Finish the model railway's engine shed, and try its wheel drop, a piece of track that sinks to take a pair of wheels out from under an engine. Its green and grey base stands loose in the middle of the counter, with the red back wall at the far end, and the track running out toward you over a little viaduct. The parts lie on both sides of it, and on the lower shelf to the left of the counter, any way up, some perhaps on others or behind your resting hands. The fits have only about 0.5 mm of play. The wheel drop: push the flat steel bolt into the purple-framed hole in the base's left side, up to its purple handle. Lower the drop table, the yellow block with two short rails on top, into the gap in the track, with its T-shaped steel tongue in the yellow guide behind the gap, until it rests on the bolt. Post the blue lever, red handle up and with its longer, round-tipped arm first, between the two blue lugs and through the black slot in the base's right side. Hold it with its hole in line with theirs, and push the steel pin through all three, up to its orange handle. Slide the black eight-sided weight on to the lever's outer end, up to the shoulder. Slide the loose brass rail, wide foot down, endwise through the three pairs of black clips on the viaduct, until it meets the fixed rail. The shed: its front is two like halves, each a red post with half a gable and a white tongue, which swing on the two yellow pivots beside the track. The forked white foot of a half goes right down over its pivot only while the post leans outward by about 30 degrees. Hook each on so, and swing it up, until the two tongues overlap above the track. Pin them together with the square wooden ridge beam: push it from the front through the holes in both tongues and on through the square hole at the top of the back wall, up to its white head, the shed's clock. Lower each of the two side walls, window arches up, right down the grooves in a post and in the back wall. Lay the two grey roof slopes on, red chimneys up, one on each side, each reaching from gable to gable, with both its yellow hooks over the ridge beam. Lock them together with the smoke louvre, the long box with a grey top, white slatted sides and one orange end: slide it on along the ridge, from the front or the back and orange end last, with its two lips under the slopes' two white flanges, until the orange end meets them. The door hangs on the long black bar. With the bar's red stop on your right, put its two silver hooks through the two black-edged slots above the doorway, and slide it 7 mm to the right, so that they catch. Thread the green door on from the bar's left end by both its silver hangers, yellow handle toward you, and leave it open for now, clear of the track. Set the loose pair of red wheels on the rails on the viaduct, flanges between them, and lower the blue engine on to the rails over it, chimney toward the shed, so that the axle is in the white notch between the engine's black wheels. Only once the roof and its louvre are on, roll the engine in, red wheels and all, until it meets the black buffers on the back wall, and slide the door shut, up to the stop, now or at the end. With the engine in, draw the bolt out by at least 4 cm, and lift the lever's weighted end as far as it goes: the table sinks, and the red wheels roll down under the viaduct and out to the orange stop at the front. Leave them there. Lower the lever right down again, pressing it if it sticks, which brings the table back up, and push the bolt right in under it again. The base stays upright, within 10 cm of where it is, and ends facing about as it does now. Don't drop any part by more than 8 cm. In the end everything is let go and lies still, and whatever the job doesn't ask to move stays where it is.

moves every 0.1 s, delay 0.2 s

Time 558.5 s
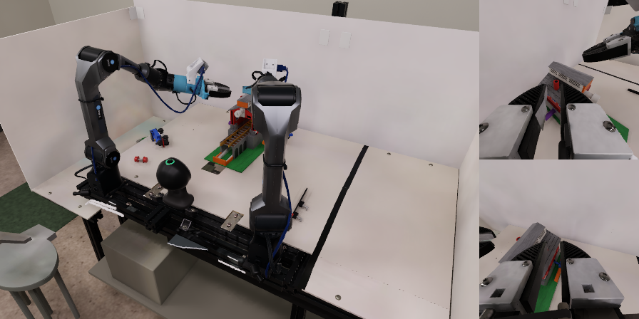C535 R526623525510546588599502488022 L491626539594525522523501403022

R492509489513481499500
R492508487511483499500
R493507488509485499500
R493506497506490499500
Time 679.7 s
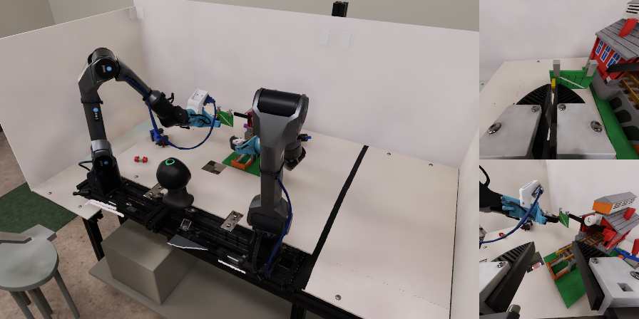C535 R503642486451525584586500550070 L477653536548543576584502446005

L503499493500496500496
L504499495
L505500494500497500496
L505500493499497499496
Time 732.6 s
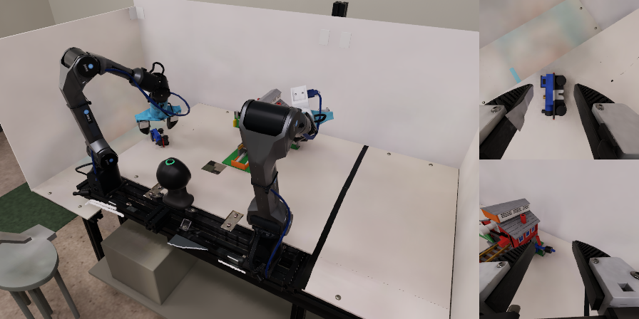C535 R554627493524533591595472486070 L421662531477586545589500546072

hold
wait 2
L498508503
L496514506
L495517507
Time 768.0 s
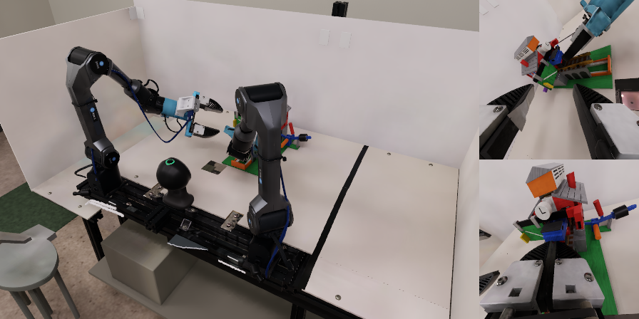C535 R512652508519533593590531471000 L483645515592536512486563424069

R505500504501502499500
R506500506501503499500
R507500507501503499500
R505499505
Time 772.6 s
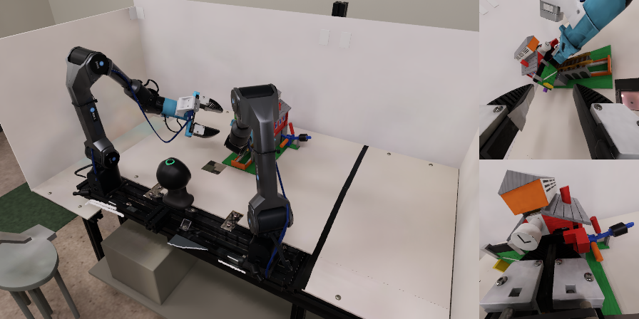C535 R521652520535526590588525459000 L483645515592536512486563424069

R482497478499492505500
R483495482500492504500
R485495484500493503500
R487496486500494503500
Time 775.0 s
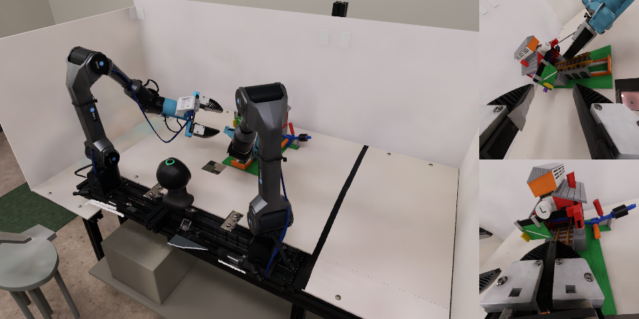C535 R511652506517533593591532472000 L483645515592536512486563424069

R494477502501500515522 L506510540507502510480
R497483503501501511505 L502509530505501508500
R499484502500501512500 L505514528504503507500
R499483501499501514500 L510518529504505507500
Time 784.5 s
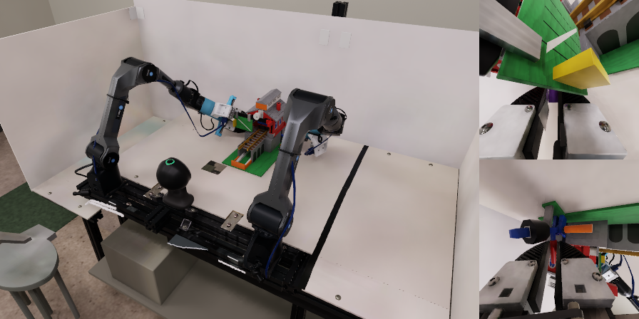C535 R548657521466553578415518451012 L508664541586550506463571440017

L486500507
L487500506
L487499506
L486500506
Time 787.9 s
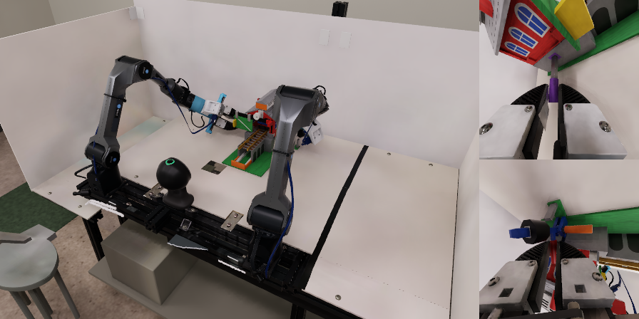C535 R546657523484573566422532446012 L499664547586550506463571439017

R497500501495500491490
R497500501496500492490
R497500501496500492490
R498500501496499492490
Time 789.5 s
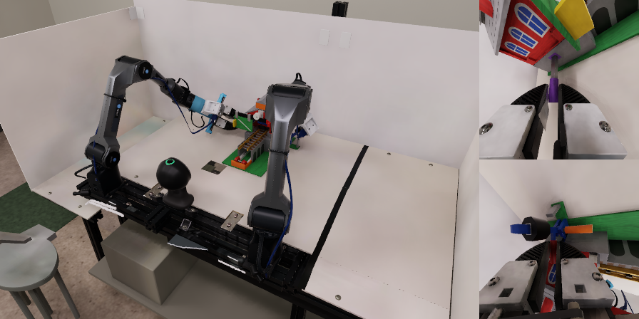C535 R545657523499582557428539443012 L499664547586550506463571439017

hold
hold
hold
hold
hold
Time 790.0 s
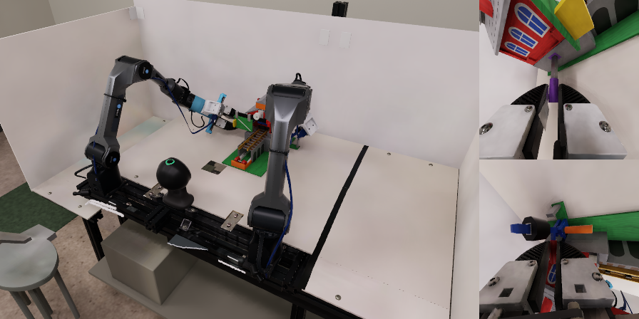C535 R545657523500582557428540443012 L499664547586550506463571439017

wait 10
R503500499502500504490
R506499497504501508490
R507499496506501511490
R507499496507501514490
R507500496507501515490
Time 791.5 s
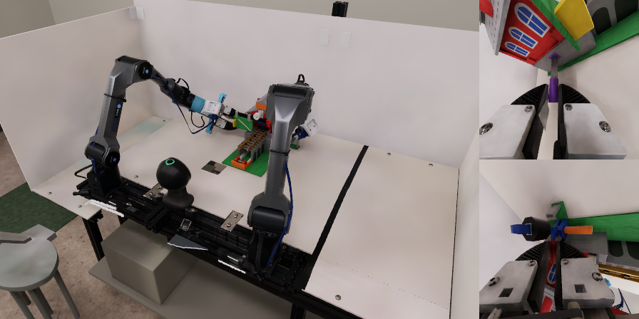C535 R545657523496580559428539443012 L499664547586550506463571439017

R507500496507502515490
R507500496507502515490
R507500496507502516490
R507500496507501516490
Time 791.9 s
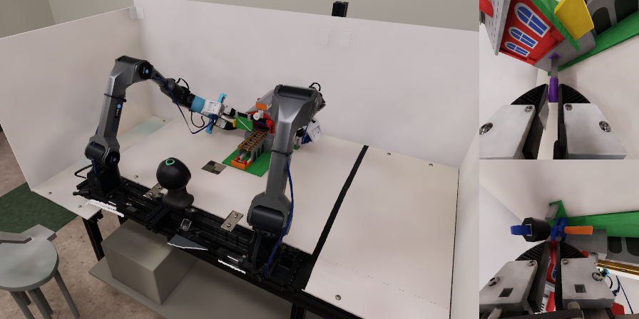C535 R546657523486575565424535445012 L499664547586550506463571439017

R508500496507501516490
R507500497506501515490
R507500497506502514490
R506500497505502513490
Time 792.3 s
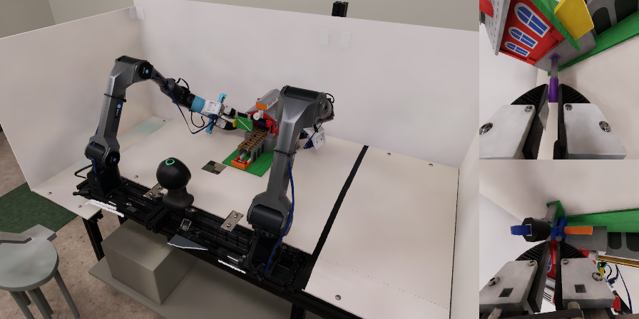C535 R547657522477566571420529447012 L499664547586550506463571439017

R506500497505502511490
R506500497504501511490
R506500497504501510490
R505500498502501509490
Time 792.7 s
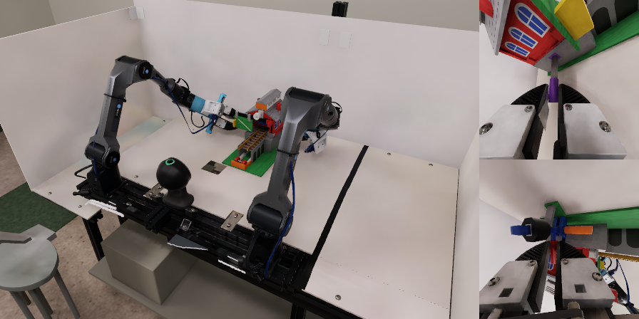C535 R548657521470558575417523449012 L499664547586550506463571439017

R504500498501502506490
R505500498500502505490
R504500498500502505490
R504500498500502505490
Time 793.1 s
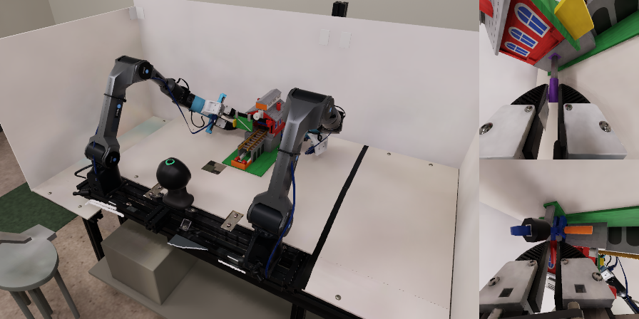C535 R548657521467555577416521449012 L499664547586550506463571439017

R504500498500502504490
R503500499500501503490
R502500499
hold
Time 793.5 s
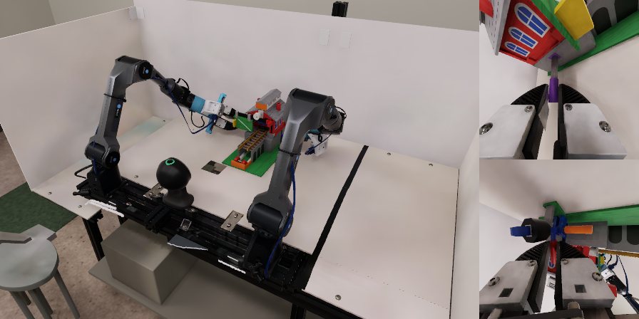C535 R548657521466554577416519450012 L499664547586550506463571439017

hold
hold
hold
hold
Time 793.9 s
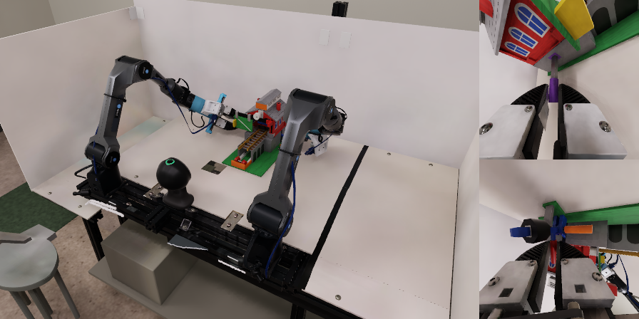C535 R548657521466553577415518450012 L499664547586550506463571439017

L506500497
L512500494
L516500492
L519500489
L521500489500501500490
L520499490
L516500492
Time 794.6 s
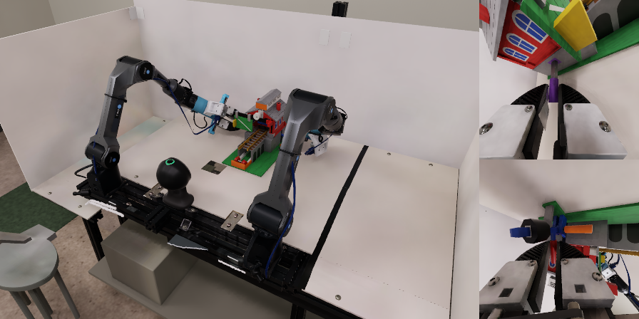C535 R548657521465553577415517450012 L503664545586550506463571440017

L514500493
L515500493
L516500492
L516500492
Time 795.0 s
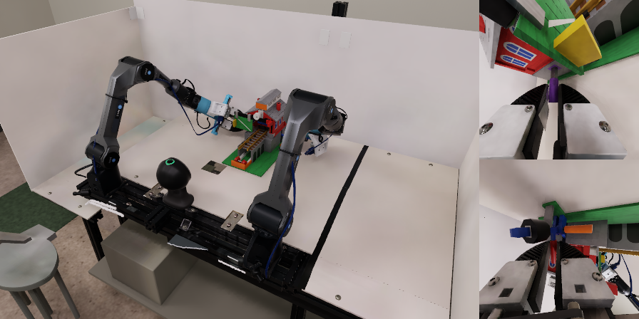C535 R548657521465553577415517450012 L505664543586550506463571440017

L515500493
L515500493
L515500493
L513500494
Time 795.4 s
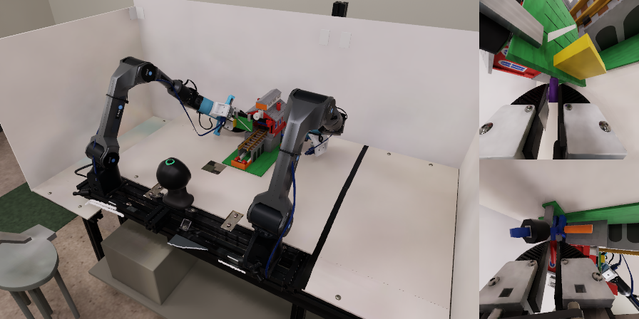C535 R548657521465553577415517450012 L508664542586551506463571440017

L511500495
L509500496
L508500497
L506500498
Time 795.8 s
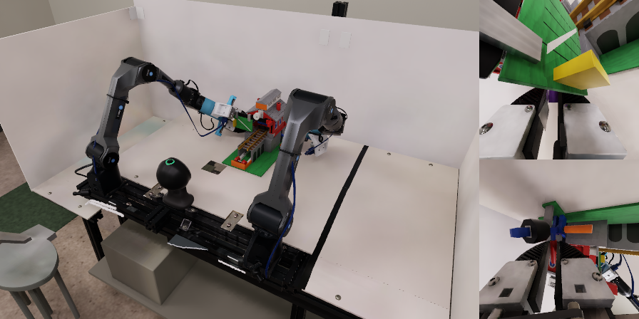C535 R548657521465553577415517450012 L509664541586551506462571440017

L503500500
L502500500
L502500500
L502500500
L502500500
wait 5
L501500500
L500500501
R500500499
R500499499
hold
hold
hold
hold
R500499499501500500514 L500500501500500500514
R500499499501500500513 L500500501500500500513
R500500499501500500510 L500499501500500500510
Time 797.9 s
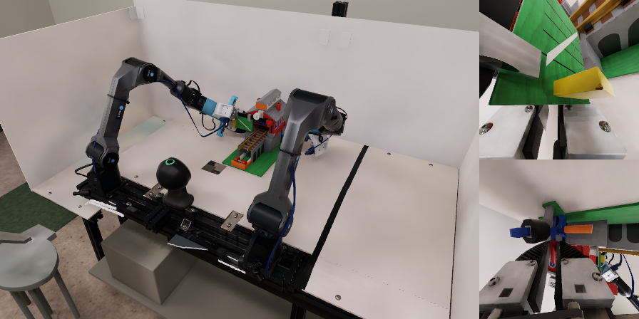C535 R548657521465553577415517450013 L510664540586550505462571440017

R497498502 L497501501
R495496503 L496502501
R496496503 L496501501
R497497503 L497501501
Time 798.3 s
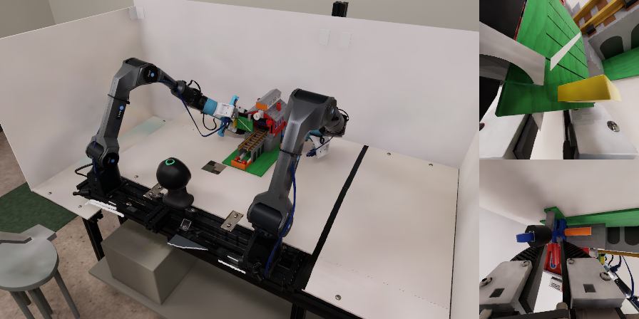C535 R550658520466554577415517451024 L511664540587550505463571440028

R501492493 L486495500
R505486483 L475489500
R509476474 L468479501498497500500
R514470469499500501500 L466471503497495500500
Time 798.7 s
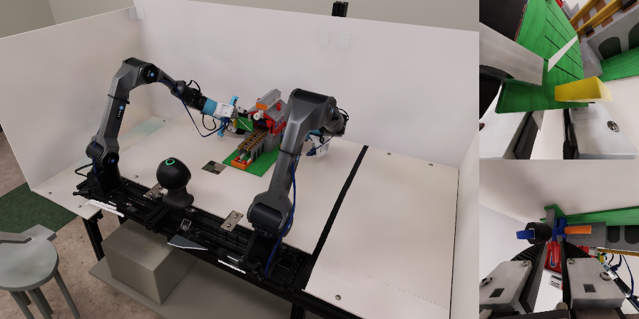C535 R549656519466553578415518451024 L510664540586550505462570440028

R510479477 L477477506493489499500
R504491487 L487486507490484499500
R501500495 L492496509489481499500
R499503497 L493501510488478500500
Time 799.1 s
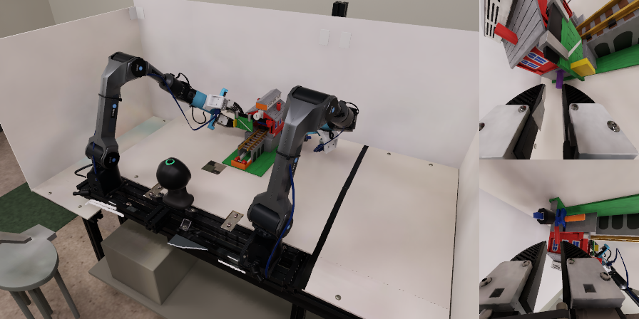C535 R553647512466552579415519451024 L502657541586550509467568435028

R499503498 L492501509488478500500
R499503498 L491500508488478500500
R499502499 L489499506489478500500
R500502499 L488499504489477500500
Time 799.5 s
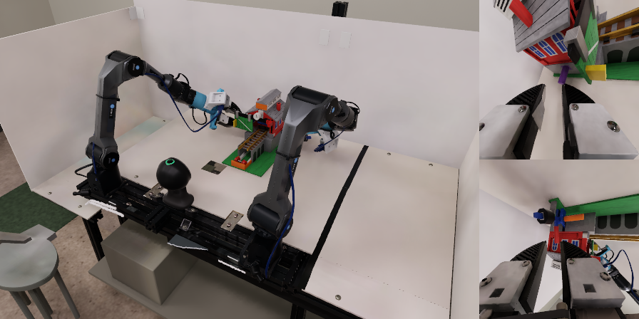C535 R553647511466552578415518451024 L500657544583552520483558420028

L486499500488477500500
L484499497488478500500
L483497494488478500500
L482497492488478500500
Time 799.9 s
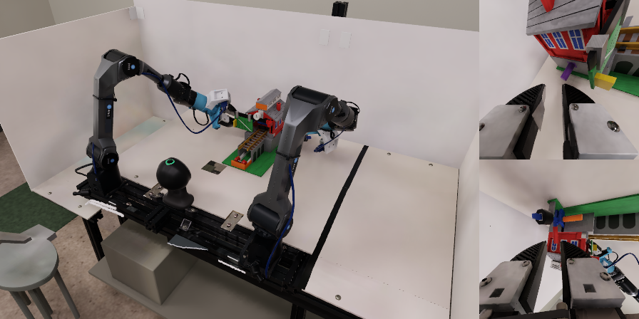C535 R553647511465552578415517450024 L497657544576555533505546412028

L481496488488478500500
L480495485487478500500
L478494481487478501500
L478493478487478501500
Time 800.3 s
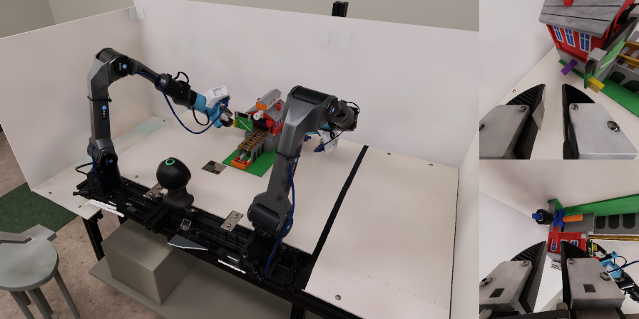C535 R553647511465552578415517450024 L492656541566561544530532410028

L478491474487479501500
L478489472486479501500
L481486470486479501500
L484484469486479501500
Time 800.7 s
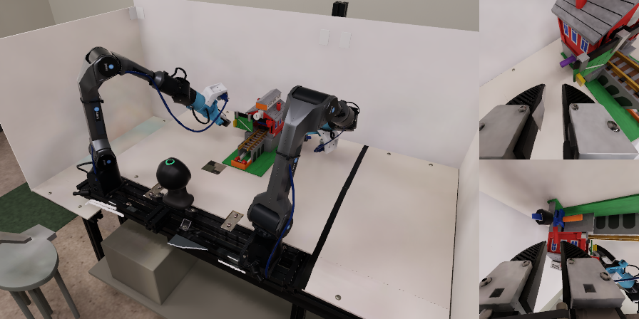C535 R553647511465552578415517450024 L487653533555568549551519416028

L492478471486479501500
L499475473487479501500
L509477481488481502500
L515483489489483503500
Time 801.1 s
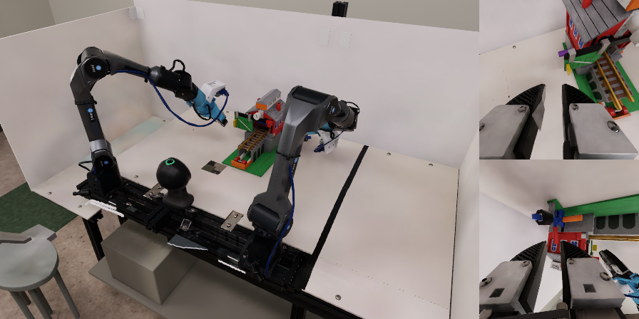C535 R553647511465553578415517450024 L483648523542577549570507429028

L516491495491486504500
L510502500494491504500
L506508503497495503500
L503510506499498503500
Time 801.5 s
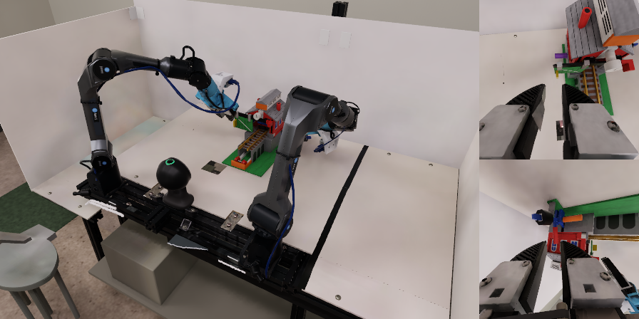C535 R553647511465553578415517450024 L490642518533583546582499443028

L503509507499498502500
L502507508
L502506508
L503505508500499501500
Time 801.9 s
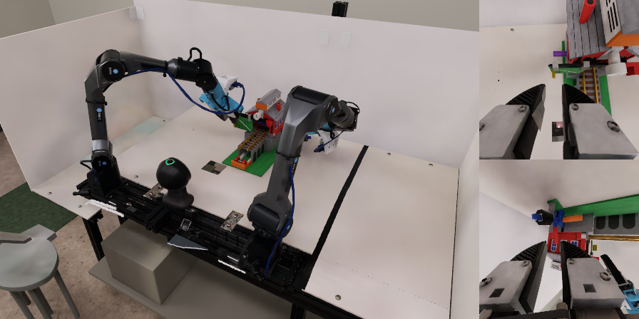C535 R553647511465553578415517450024 L492645518530584545584499446028

L504505508
L503502507
L501500506
L501498505
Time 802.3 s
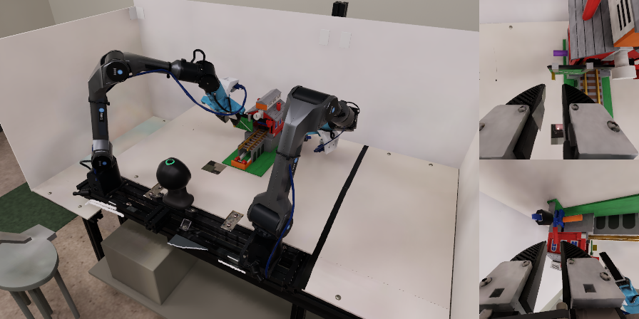C535 R553647511465553578415517450024 L492648520528585544585499447028

L502498505
L501498504
L501499504
L500499502
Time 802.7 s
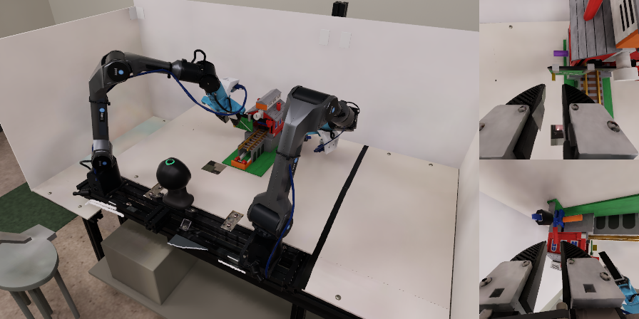C535 R553647511465553578415517450024 L493648520528585544585499447028

L500499502
hold
hold
hold
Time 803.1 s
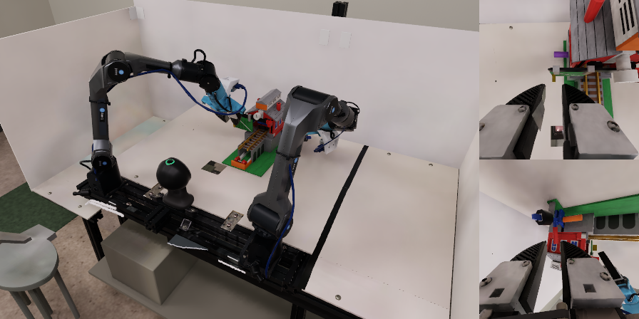C535 R553647511465553578415517450024 L493648521528585544585499447028

hold
L502505503
L503509505
L503511506501499500500
L503511505
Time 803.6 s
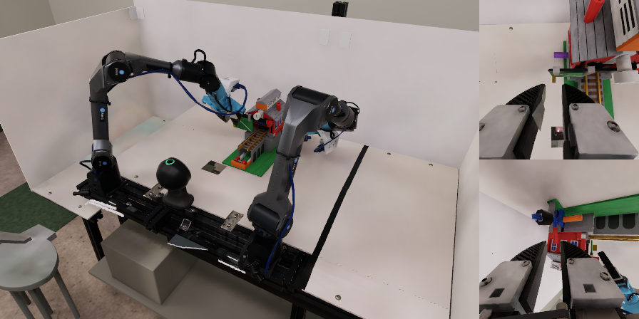C535 R553647511465553578415517450024 L493648521528585544585499447028

L501510504
L500510503
L500510503
L500511503
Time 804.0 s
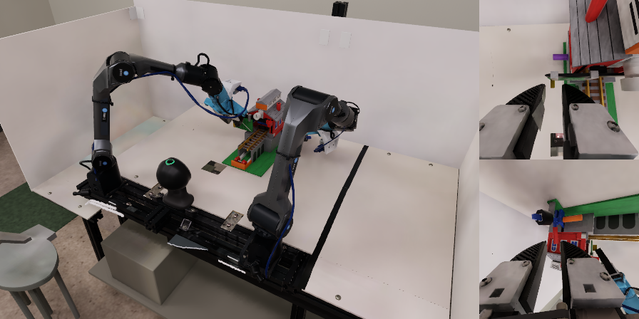C535 R553647511465553578415517450024 L495650523529584545585500447028

L499510502
L498508501
L497505500
L497504499
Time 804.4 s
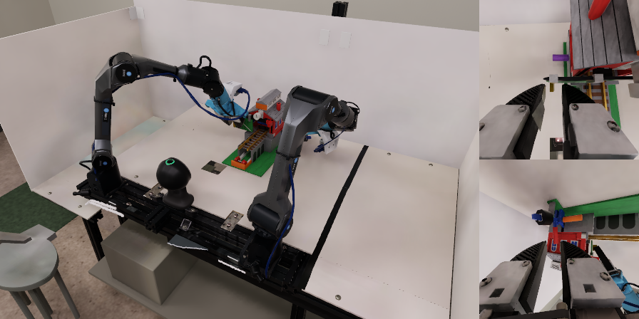C535 R553647511465553578415517450024 L496653524529584545585500447028

L497505499
L497504499
L497504499
L498503499
L499502500
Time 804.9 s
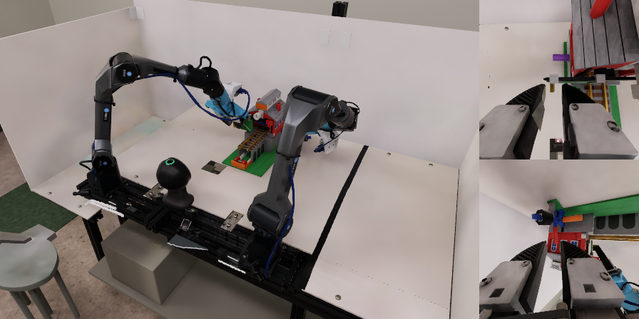C535 R553647511465553578415517450024 L495653525529584545585500447028

hold
hold
L500500500500500500472
L500500500500500500472
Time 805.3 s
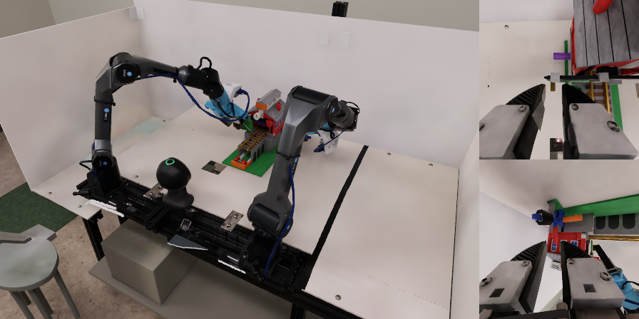C535 R553647511465553578415517450024 L495654524528585545585500448028

L500500500500500500486
hold
hold
hold
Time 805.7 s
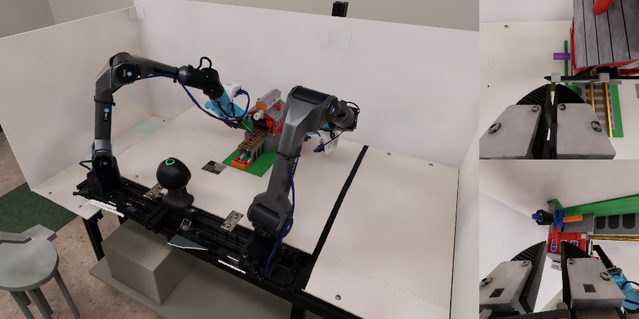C535 R553647511465553578415517450024 L495654524528585545585500448005

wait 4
L502500498
L505499496
L504499497
L506499496
L507499495
L509499494
L509499494
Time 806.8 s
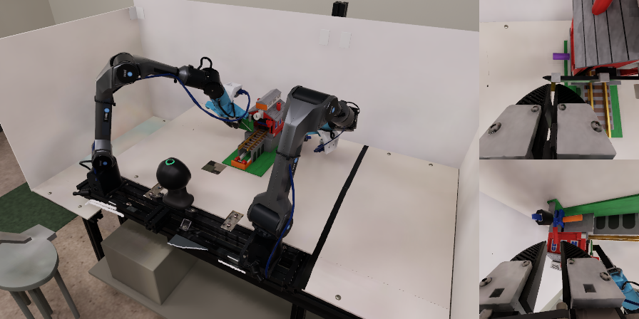C535 R553647511465553578415517450024 L496654524528585545585500448005

L506499496
L504499497
L502500498
L502500498
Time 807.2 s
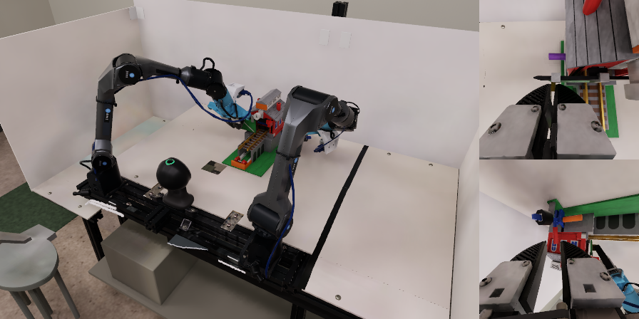C535 R553647511465553578415517450024 L498654523528585545585499448005

L502499498
L502499498
L502500498
hold
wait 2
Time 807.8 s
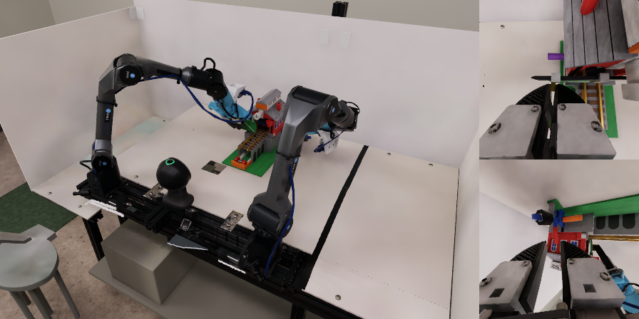C535 R553647511465553578415517450024 L498654523528585545585500448005

hold
L504500497
L509499494
L513499492
L514500491
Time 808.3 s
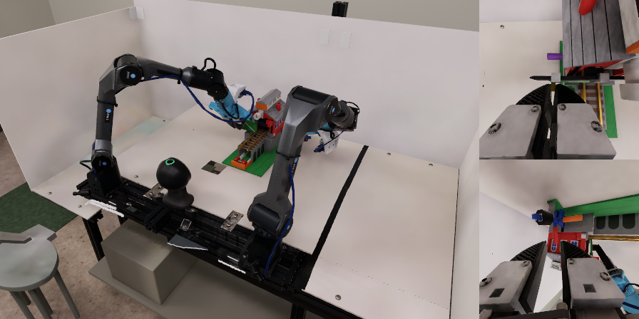C535 R553647511465553578415517450024 L499654522528585545585500448005

L513500492
L512499493
L508500495
L507500496499500500495
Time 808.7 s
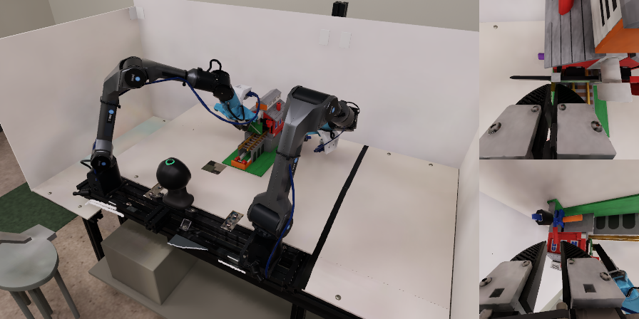C535 R553647511465553578415517450024 L504654519528585545585500448005

L507500496
L507499496
L507500496
L507500495
